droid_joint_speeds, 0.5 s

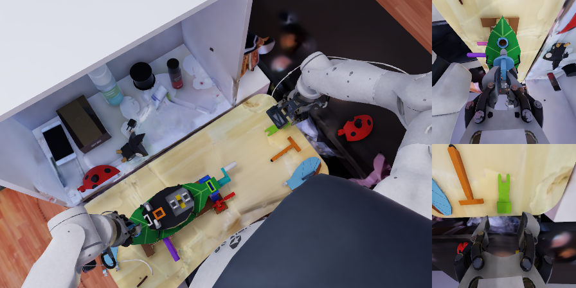R joints -30 -25 -12 -70 -73 -50 3, 361 -414 40, 0 23 -97, 100 -5 -1, 61. L joints 51 -33 -24 -114 -141 40 60, 316 182 194, 0 -25 -97, 100 -2 1, 8. Camera 131 39 1150, 25 -17 -95, -57 -82 0

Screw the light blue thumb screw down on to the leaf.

[0.00, 0.00, 0.00, 0.00, 0.00, 0.00, 0.00, 0.51, -0.01, -0.03, 0.07, 0.06, 0.10, 0.02, -0.10, 1.00]
